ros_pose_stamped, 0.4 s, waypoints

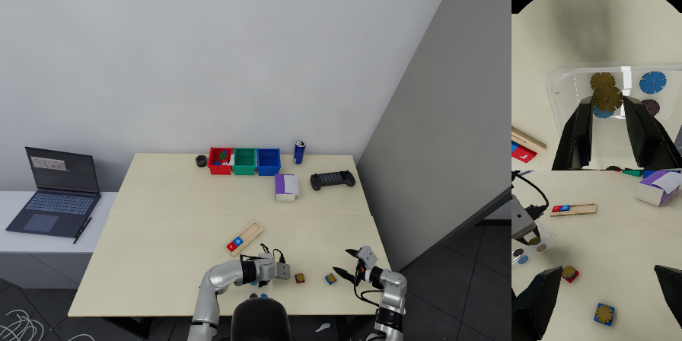R 289 -289 157, 60 68 -41, 71 -69 -11, 84. L 271 -23 45, 3 -1 -100, -100 6 -3, 27. Camera -48 17 1029, 65 -2 -76, -3 -100 0
right_pose: {position: {x: 0.2894, y: -0.2890, z: 0.1574}, orientation: {x: -0.786, y: -0.299, z: -0.479, w: 0.251}}
right_gripper: {position: 0.0836}
left_pose: {position: {x: 0.2709, y: -0.0231, z: 0.0452}, orientation: {x: -0.686, y: 0.727, z: -0.014, w: 0.007}}
left_gripper: {position: 0.0275}

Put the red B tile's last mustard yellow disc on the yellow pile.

right_pose: {position: {x: 0.2895, y: -0.2890, z: 0.1575}, orientation: {x: -0.786, y: -0.299, z: -0.479, w: 0.251}}
left_pose: {position: {x: 0.2749, y: -0.0232, z: 0.0252}, orientation: {x: -0.684, y: 0.729, z: -0.019, w: 0.017}}
left_gripper: {position: 0.0218}
